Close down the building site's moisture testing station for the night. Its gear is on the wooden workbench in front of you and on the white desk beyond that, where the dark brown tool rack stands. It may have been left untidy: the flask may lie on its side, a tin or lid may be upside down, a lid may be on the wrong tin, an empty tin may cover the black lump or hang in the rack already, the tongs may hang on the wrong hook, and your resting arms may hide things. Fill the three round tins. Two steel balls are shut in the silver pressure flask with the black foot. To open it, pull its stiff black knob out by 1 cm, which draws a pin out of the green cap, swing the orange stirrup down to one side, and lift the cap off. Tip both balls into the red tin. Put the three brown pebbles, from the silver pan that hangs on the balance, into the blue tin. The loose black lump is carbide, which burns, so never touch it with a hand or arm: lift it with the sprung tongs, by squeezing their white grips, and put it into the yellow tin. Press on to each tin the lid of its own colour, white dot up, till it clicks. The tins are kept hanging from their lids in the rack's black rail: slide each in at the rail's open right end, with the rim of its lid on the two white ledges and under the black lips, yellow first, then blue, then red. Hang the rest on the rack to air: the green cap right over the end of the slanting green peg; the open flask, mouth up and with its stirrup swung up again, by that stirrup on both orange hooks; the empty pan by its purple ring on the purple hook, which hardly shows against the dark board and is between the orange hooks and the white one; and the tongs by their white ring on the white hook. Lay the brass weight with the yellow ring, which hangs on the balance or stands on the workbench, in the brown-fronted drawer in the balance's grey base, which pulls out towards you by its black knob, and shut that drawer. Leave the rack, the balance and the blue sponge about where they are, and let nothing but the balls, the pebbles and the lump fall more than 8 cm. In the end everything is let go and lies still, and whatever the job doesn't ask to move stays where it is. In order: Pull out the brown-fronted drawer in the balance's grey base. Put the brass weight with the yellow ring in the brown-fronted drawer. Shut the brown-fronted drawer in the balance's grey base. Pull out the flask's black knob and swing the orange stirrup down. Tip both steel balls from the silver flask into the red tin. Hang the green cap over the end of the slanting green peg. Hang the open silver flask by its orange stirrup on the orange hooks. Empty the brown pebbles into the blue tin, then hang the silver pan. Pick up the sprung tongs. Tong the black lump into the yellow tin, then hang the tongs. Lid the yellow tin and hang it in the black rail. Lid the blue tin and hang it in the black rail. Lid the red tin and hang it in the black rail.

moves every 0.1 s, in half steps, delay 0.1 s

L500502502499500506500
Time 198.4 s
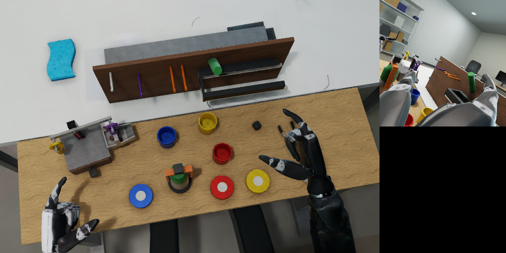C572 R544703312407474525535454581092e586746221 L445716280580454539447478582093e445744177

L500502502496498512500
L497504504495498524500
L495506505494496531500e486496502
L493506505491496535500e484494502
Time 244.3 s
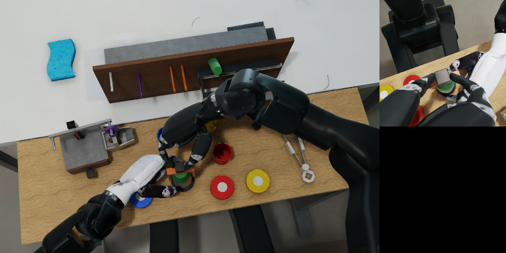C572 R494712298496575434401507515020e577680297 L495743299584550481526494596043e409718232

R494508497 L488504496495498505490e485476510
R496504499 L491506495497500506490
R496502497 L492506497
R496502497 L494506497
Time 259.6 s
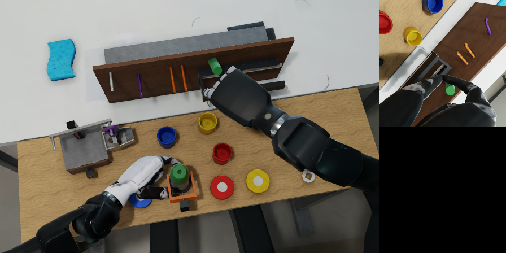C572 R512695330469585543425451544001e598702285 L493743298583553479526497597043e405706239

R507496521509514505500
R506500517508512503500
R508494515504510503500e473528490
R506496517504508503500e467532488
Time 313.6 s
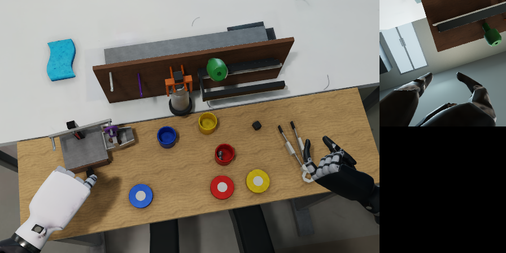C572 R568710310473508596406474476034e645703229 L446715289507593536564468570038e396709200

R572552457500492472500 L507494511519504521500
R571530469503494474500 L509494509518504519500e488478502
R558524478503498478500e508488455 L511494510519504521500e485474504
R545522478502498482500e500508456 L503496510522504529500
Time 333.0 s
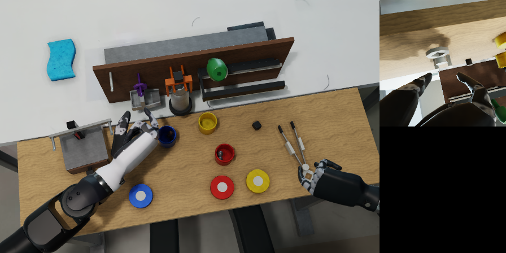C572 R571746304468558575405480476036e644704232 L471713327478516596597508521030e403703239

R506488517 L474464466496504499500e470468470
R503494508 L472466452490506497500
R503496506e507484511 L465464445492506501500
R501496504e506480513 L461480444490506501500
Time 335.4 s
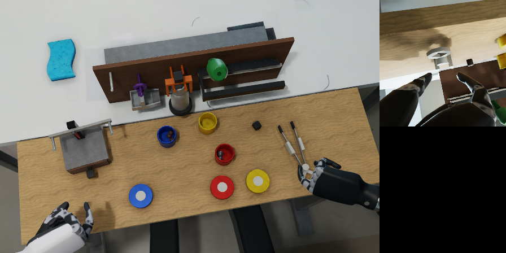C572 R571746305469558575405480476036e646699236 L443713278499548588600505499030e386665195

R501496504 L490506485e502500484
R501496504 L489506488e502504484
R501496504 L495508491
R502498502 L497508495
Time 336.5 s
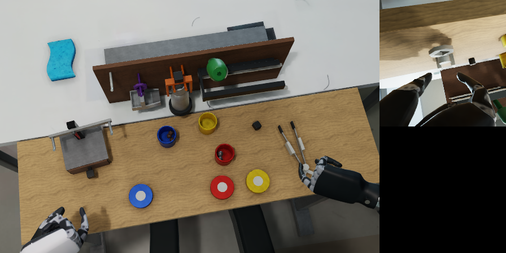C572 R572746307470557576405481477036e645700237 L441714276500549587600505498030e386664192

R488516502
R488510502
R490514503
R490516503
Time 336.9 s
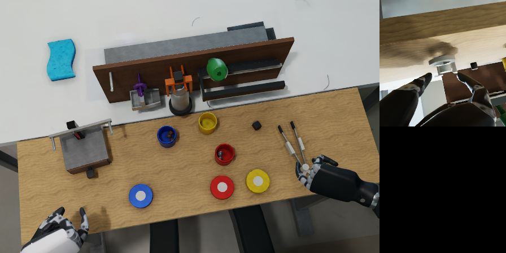C572 R571750308470558576404481477036e644703238 L441714276500549587600505498030e386664192

R490514503
R489514505
R490512503
R492508501500498502462
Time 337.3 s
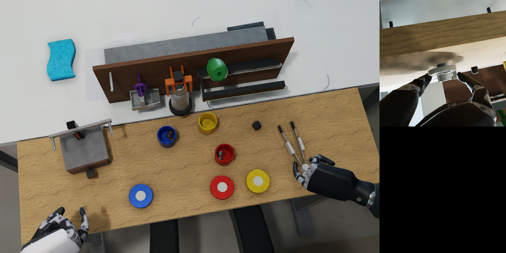C572 R570752309471558576404481477036e642705238 L441714276500549587600505498030e386664192

R492502499500498502462
R494502499500498500491
R496502497500498500493
R496502497500498500493
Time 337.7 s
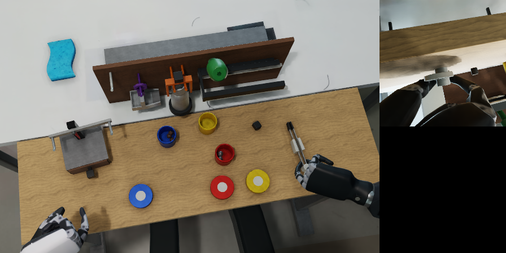C572 R570753309470558576405480477012e642705239 L441714276500549587600505498030e386664192

R496502497500498500493
R496502497
R496500497
R496500497
hold
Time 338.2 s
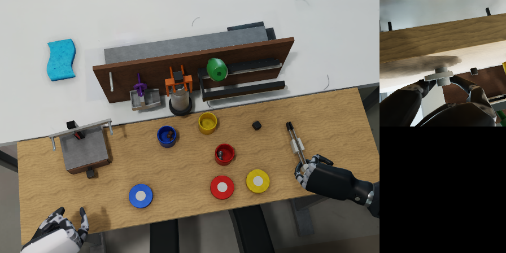C572 R570753309470557576405480477012e642705239 L441714276500549587600505498030e386665193

R498490500 L513500506502500500500
R498482498 L527498510506500501500
R494458497 L557494524518500498512
R494440499 L580490535527500498512
R475420503494502499493 L599488542529500494507e514636530
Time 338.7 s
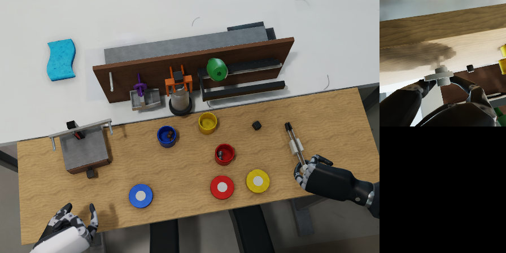C572 R568747308469558575405480477012e643702240 L448715279497541591600507500038e387675195

R458416500488502496493 L607484543531502494500e527648542
R433404501488500496493e502446557 L609488543529500492500
R421400505488500498493e490446573 L609494543525500491500
R416388511492498497493 L609504543519502493500
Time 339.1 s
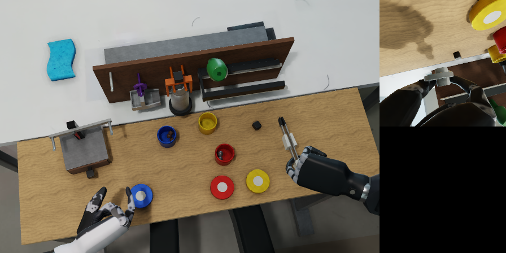C572 R559735307473568568404478484012e644696246 L464715287496526597600508502038e391697202

R413380516494498499493 L607512543513504492500
R408386510492498499493 L605514543509504493500
R404388507492498501493e446444604 L601518544509502495500
R402396505490496501493e438438603 L585514544509502495500
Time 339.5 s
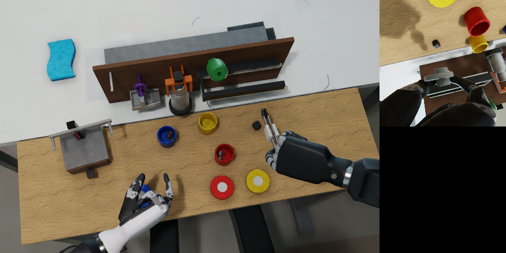C572 R545718308477578559403479490012e638689261 L484719295497517598600506502039e403716216

R409394514492498501493 L569512544505502497500e547526571
R413420514482502502493 L538506535e521498557
R421458505470504500493 L519496527
R427482506464506499493 L506492515
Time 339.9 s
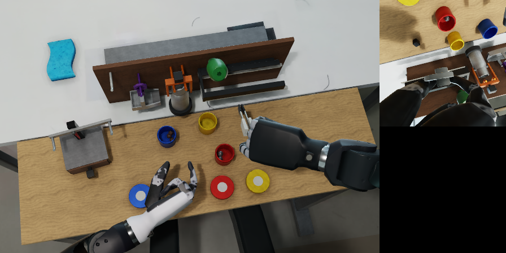C572 R529705309481589542402480498012e624680279 L494722302498515599600505501039e411723227

R429492503460506499493 L501496506
R431498503458508498493e423484550 L502496500
R431500503456508498493 L502496500e490482515
R435500503456508496493 L502496500e490480517
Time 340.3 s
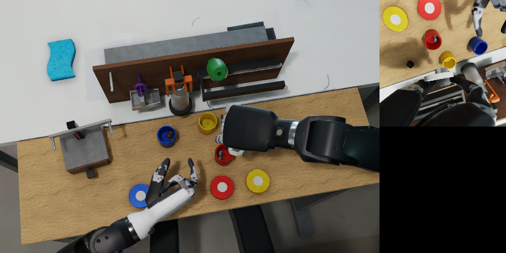C572 R520706309485598516402483510012e612679287 L495722303498515599600505501039e411722228

R433500503458508496493 L498496502
R434506499456508496493 L497496504
R434506499454508496493 L497496504
R434508499454508496493 L500496502
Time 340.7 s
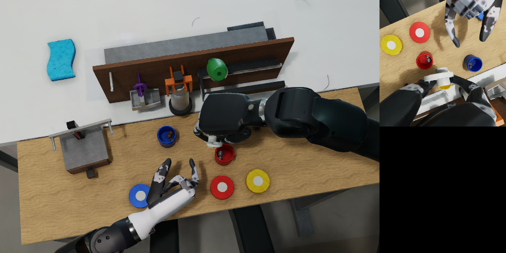C572 R508708310488597481403493523012e597678293 L495722303498515599600505501039e410720230

R434510497454508498493 L500496502
R434510495454508498493 Le493486509
R438512496456508496493 Le492486511
R448508493468504498493 L498496502
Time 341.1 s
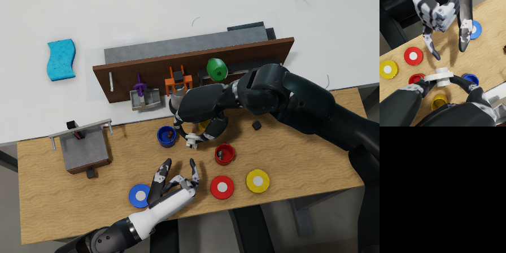C572 R498710312488586451405504531011e583679296 L495722303499515599600505501039e410719231

R461506491478502499493 L498496502
R477502491488500498493 L498496502
R489500494 L498496502
R495498495 L498496502
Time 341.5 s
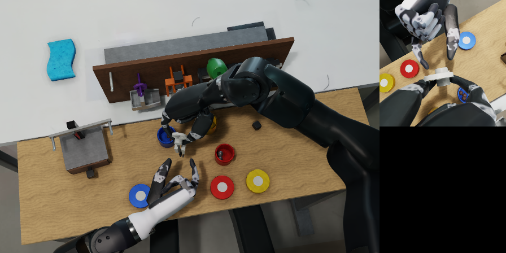C572 R493711311488582444406508532011e576680297 L495722303499515599600505501039e410719231

R499498496 L498496502
L498496502
hold
hold
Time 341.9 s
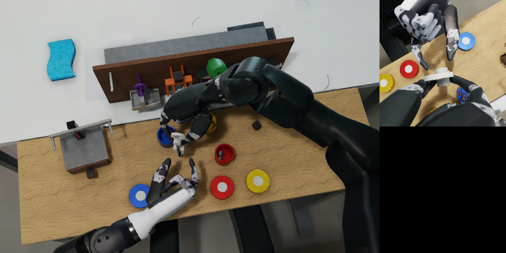C572 R493711311488582444406508532011e576680297 L495722303498515599600505501039e409718231

hold
hold
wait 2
L502502514
L501502524498502498500
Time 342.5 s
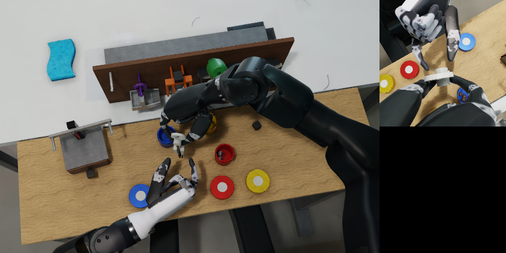C572 R493711311488581443406508532011e576680297 L495722303498515599600505501039e409718231

L500502528
L504498519
L504496515
L504496515
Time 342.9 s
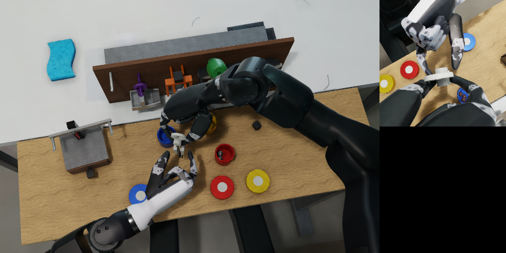C572 R493711311488581443406508532011e576680297 L494723307498516599600504501039e410718234

L504498517
L502498516500502498500
L504498517
L502496516
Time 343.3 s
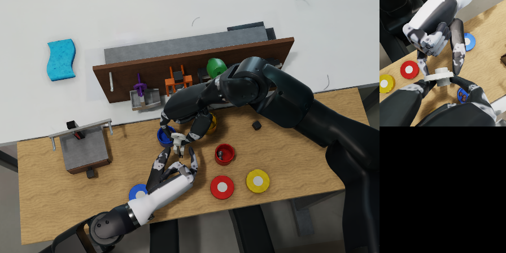C572 R493711311488581443406508532011e576680297 L495723310499516599600504500039e411717235

L503496508500502500460
L504496503500502500460
L502498502500500500484
L500496502500500500484
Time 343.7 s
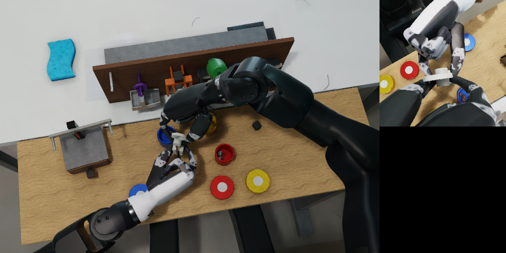C572 R493710311488581443406508532011e576680297 L495723311500517599600503500020e411717236

L500496502500500500484
L502496502
L502496502
L500496502
L500496502
L500496502
L500496502
L502496502
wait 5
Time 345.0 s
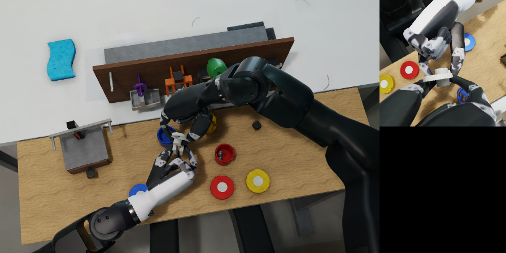C572 R493710311488581443406508532011e576680297 L495723311500517599600504499020e411717237

R500500500500500500527
R500500500500500500527
R498500500500500500515
L500504498
L500506498
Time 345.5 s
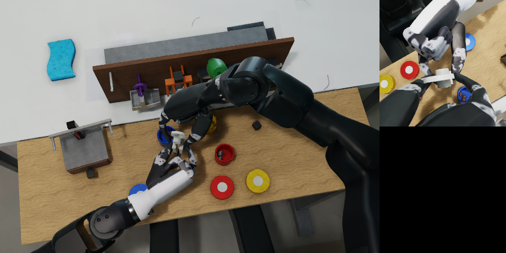C572 R493710311488581443406508532028e576680297 L495722312500516599600503500020e411717237

L501506496
L501504496
R501492506 L501506496
R503484510 L500506498
R507464523 L500506498
R512446532499502504500 L503506496
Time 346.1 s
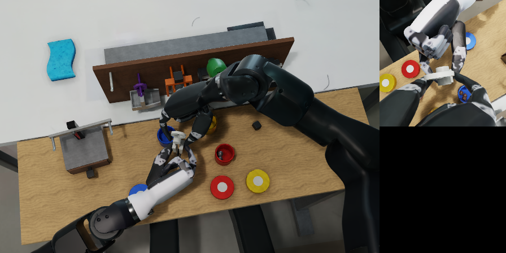C572 R494709312489581443406510532028e576679297 L495722312500516599600503500020e411717237

R523434537497508508500 L503504496
R538436535495512509500e538454503 L501504496
R540452532497512506500e542458502 L500504498
R559464528499518506500 L508504503500498500490
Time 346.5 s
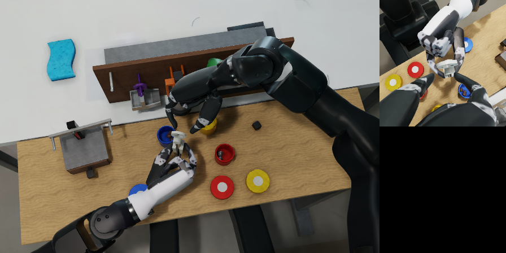C572 R498700316484578439406508535028e578673298 L495722312500516599600503500020e412717237

R573470516494520511500 L515504510500496500490
R579484513492518511500 L519502511500496500490
R587504510491520507500 L530502520500490500490
R588508504489522507500 L538500529500486502490
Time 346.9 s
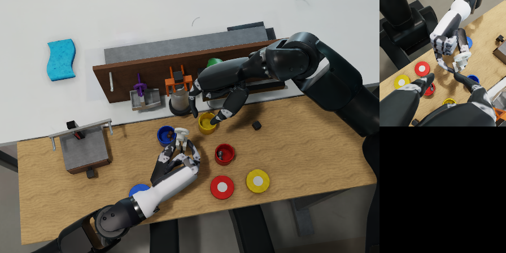C572 R510693319471574439411503545028e593672295 L497722315494516599600503506020e416719240

R593510498489522509500 L550498531500486500490
R568512503493516505500 L538496517500494500490
R568514501493514505500e569504471 L540498520500492500490e535496541
R573508496491516509500e576504464 L542500530500486500490e545494553
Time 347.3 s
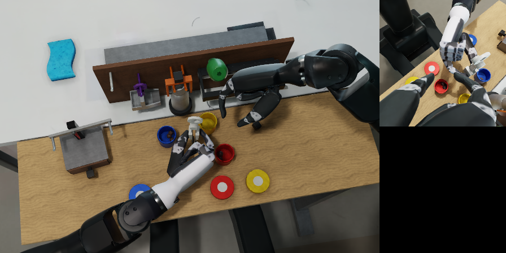C572 R522694318461568438415500553028e607675290 L504721321484516597599504516020e425722247

R589508498491520507500 L556496536500486500490
R568510501494516503500 L544494520500494500490
R568510501494516503500 L542498518500492500490
R573506496491518509500 L543502526500486502490e555490544
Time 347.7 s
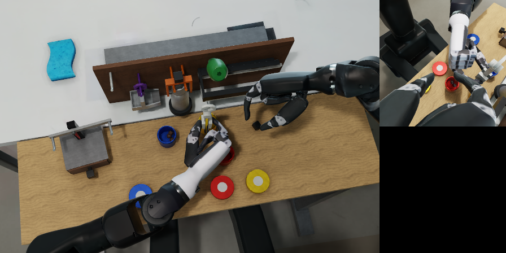C572 R533695317454564438420500560028e618676284 L511720326477516596597503523020e433722254

R587510496489520509500 L557502530500486502490e568486552
R567514497492514503500 L546494518502494502490
R565512497494514503500 L545498508502492500490
R572504494493516509500 L550510505500484500490
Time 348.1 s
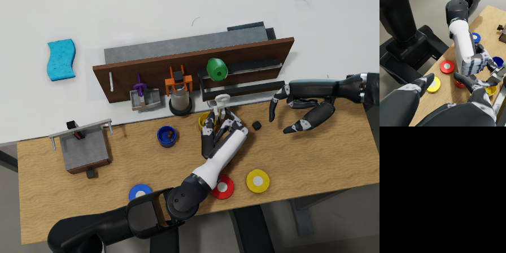C572 R545696316445557439426500568028e627678277 L518720331467515593594503533020e444721261

R586508493491520509500 L564516501498484500490e583498527
R565516497492516503500 L553512495498492500490e553486527
R565514495492514503500 L553508493502492502490
R572506494493516507500 L553510493502484502490
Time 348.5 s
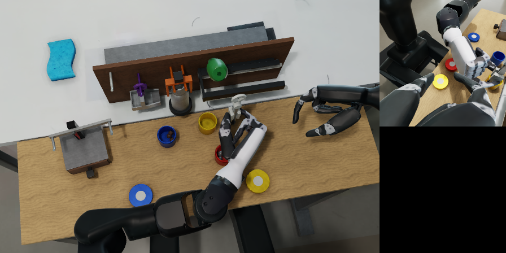C572 R557696315435550442433500574028e636678268 L527722332455515588589504545020e458722264

R584510493491520507500 L568520487500484502490
R563512494492514503500e530506458 L556516485500492500490e563492511
R563518494492514503500e526510457 L552520485498490500490e563488509
R570524491489516507500 L551514493502484502490
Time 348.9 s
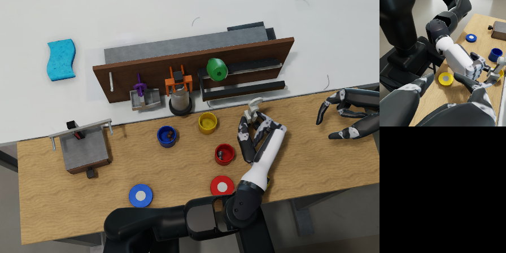C572 R569695315427544447441498580028e642678260 L536726331446516583584504554020e473722265

R578530488487518506500 L562514490502484500490
R570540489489518505500 L556520485500492500523
R556542491491514505500 L536522489498496500523
R543542494492510503500 L517522494498496502513
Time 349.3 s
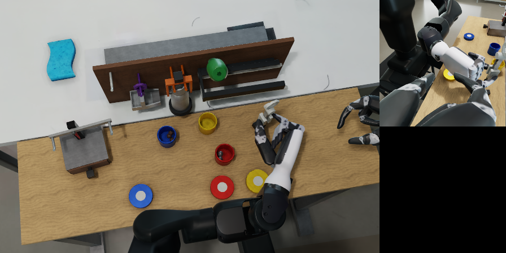C572 R580700314421538451448501585028e645680254 L545727330440515579580504560026e484722264

R533534496494508503500e503530478 L509520495
R523522495495506503500e500530482 L507516495500498500500
R515528494494506503500 L509512495
R511530491494504501500 L505512497
